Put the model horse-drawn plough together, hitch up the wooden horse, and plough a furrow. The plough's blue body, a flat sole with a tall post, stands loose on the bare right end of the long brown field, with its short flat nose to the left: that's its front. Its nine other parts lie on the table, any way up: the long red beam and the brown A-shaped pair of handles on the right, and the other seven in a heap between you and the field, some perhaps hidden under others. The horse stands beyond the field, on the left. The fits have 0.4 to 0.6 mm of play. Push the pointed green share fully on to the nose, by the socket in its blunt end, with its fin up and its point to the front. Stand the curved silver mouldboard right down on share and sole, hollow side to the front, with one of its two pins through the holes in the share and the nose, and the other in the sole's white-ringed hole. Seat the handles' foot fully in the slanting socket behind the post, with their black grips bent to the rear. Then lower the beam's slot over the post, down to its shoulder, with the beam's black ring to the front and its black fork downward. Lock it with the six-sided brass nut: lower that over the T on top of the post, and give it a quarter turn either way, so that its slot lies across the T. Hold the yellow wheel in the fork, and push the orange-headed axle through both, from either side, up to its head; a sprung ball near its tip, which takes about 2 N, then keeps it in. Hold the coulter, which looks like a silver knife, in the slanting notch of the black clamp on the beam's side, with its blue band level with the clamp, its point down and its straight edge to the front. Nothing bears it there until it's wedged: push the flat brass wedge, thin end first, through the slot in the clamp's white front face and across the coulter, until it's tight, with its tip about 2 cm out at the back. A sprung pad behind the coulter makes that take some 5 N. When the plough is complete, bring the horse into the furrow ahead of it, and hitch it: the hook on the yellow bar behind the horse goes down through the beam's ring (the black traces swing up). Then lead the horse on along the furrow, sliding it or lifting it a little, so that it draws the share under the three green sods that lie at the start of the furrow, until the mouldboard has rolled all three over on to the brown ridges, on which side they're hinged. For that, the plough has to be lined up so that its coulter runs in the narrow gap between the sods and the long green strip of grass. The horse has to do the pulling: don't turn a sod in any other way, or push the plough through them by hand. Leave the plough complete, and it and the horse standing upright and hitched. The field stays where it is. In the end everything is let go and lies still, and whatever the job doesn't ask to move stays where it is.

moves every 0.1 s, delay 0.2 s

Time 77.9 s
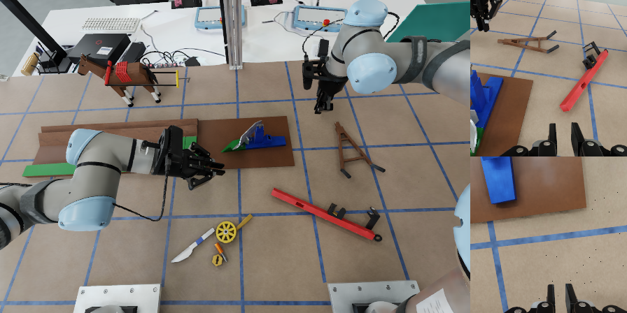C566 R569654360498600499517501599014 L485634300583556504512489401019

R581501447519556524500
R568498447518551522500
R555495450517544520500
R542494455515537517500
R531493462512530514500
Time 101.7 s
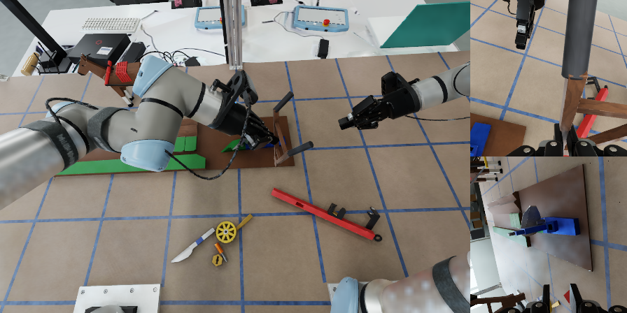C566 R574639337414550489551585489023 L521618313578562492514471405009

hold
L501501503500500501491
L503503510499501503491
L507507521498501507491
L512512534498501511491
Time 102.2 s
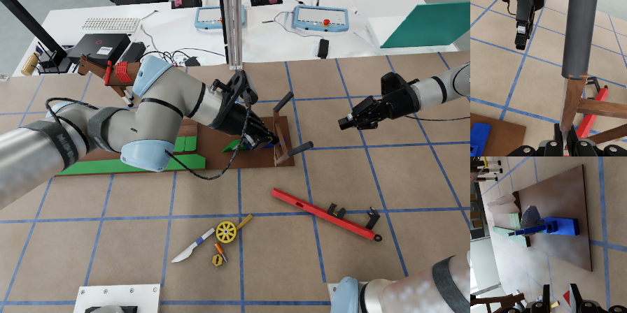C566 R574639337414550489551585489023 L521618313578562492514471405009

L516517546497502515491
L521523555496502519491
L524528561496503522491
L527533563496503525491
L528536562497503526491
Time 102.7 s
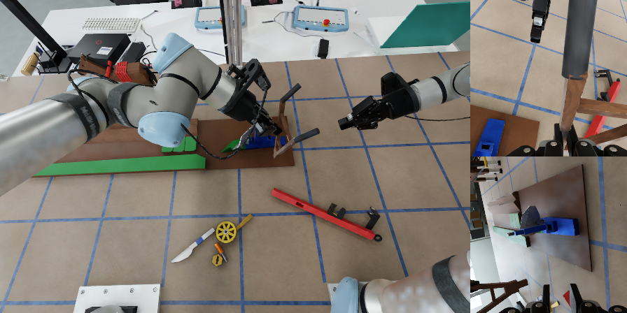C566 R574639337414550489551585489023 L524622324570571489516470406009

L528538558497503527491
L527538552498504527491
L525537545499504526491
L523535538499504524491
L519531530500504521491
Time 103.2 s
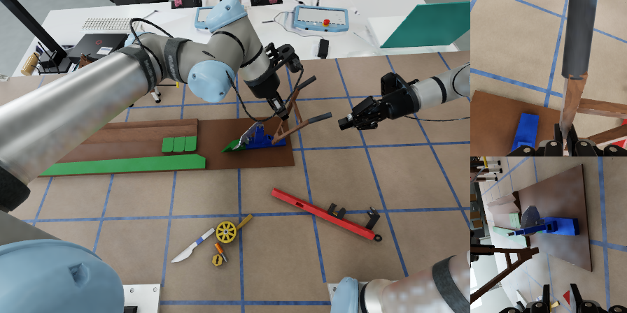C566 R574639337414550489551585489023 L532633342548586484521471407009

L516526523500503517491
L511519515500502513491
L507512509500502508491
L504507505500501505491
L503504503
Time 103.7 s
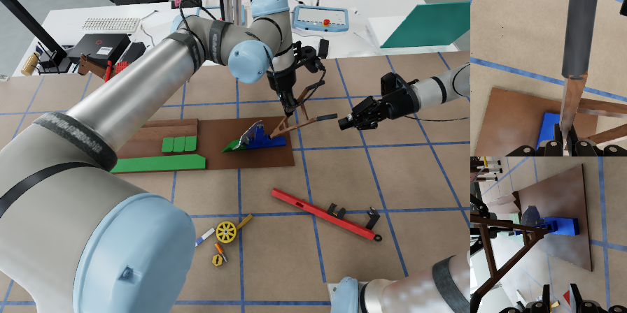C566 R574639337414550489551585489023 L538642351529594482523475406009

L502502502
hold
hold
hold
hold
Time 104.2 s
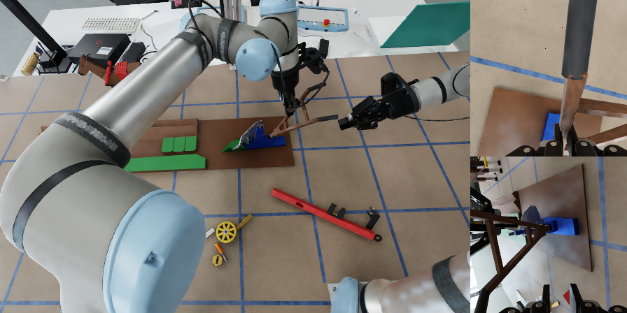C566 R574639337414550489551585489023 L539643352526595482523476406009

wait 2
L497502499
L496505499
L495506498
L495504499
L495503500
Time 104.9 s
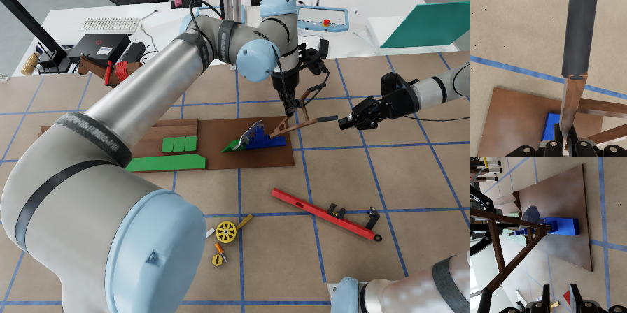C566 R574639337414550489551585489023 L539644352525595482523476406009

L496503500
L496502500
L496502500
L496503500
L495505500
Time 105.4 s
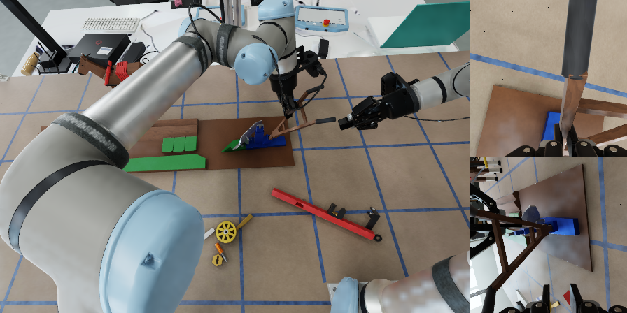C566 R574639337414550489551585489023 L538645351526595482523476406009

L494507500498499501491
L493508500497499501491
L500500500500500500491
L500500500
hold
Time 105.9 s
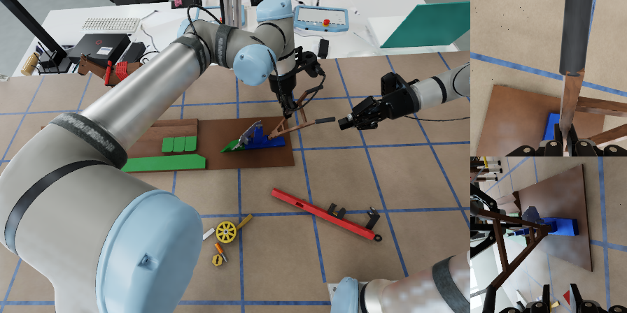C566 R574639337414550489551585489023 L537645351526595482523476406009

hold
hold
hold
hold
hold
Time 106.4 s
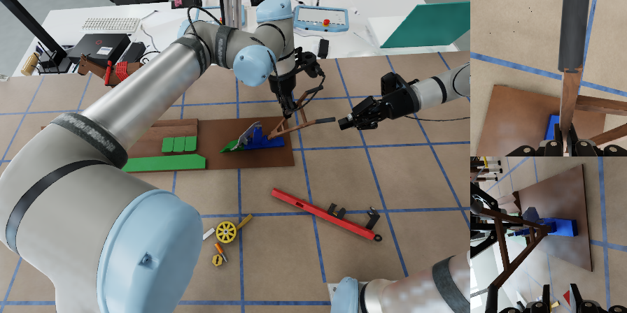C566 R574639337414550489551585489023 L537646351526595482523476406009

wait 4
L500498500
L500497499501500499491
L499495499502501497491
L498493498503501496491
L498495498502501496491
L497496500502500497491
L498498500
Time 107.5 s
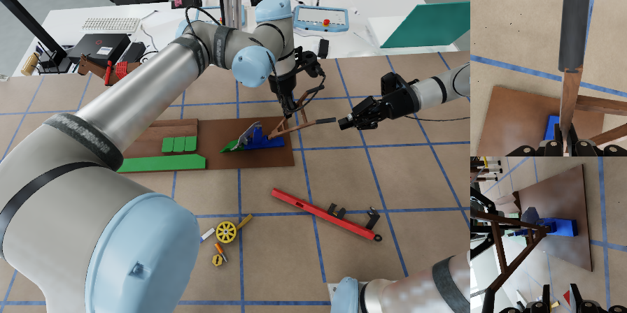C566 R574639337414550489551585489023 L537644351527595484522477405009

L498499501
hold
hold
hold
hold
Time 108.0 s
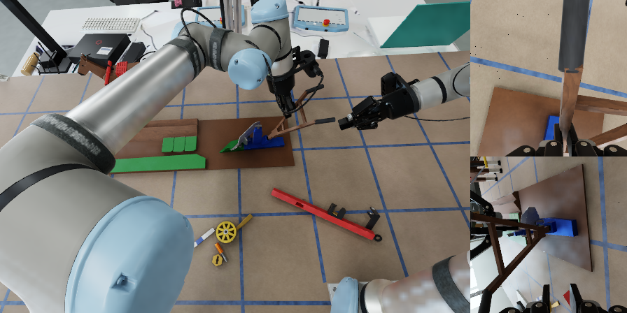C566 R574639337414550489551585489023 L537644351529594485521478405009

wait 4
L500501499
L499503499
L498504499
L498504499
L498504500
L497503500
L497503500
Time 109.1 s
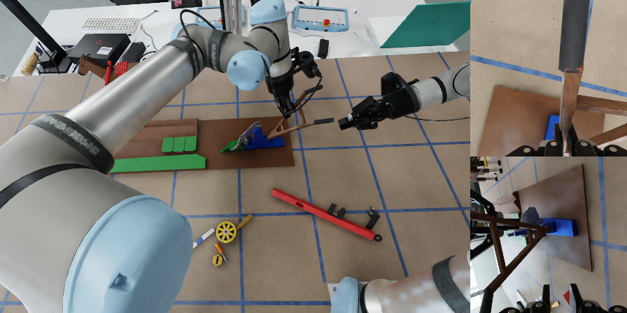C566 R574639337414550489551585489023 L536644351530594485522478405009

L497503500
L497505500
L497506500
L496506499
L496506500
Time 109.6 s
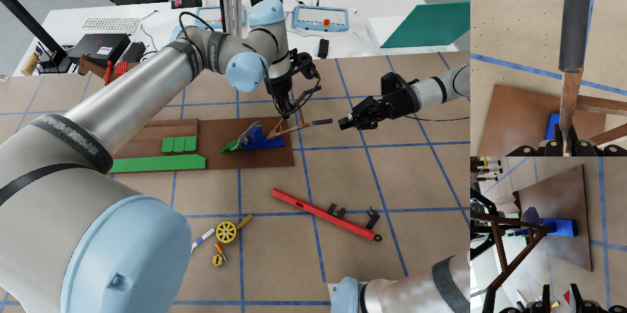C566 R574639337414550489551585489023 L536645351530594485522478405009

L496506500
L496505500
L497505500
L497504500
L497504500
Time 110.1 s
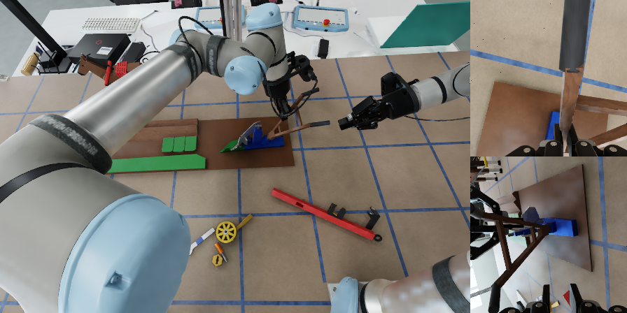C566 R574639337414550489551585489023 L534647351530594485522478405009

L498503500
L498503500
L498503500
L497503500
L497503500
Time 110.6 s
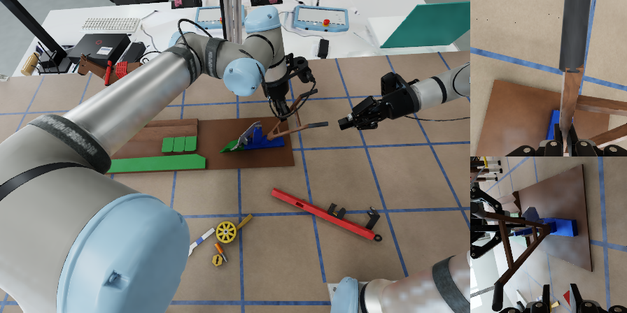C566 R574639337414550489551585489023 L534648350530594485522478405009

L497503500
L498503500
L498503500
L498503500
L498503500
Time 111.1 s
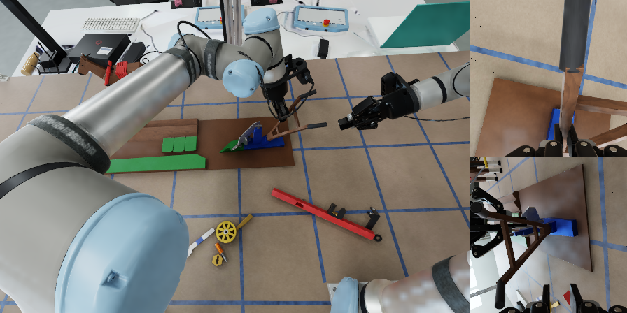C566 R574639337414550489551585489023 L533649350530594485522478405009

L498503500
L498502500
L499502500
L499502500
L499502500
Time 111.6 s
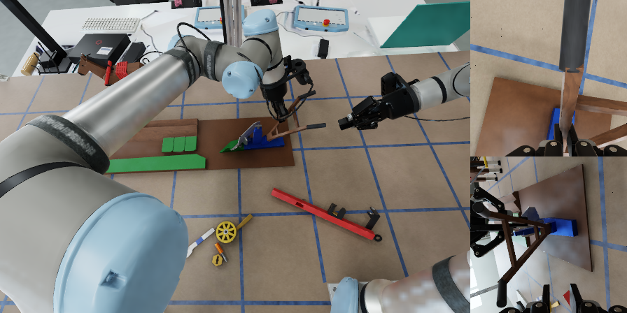C566 R574639337414550489551585489023 L533650350530594485522478405009

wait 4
L499501499499501501514
L499501499499501501514
L499501499499500501514
L499501500500500500514
L500501500500500500507
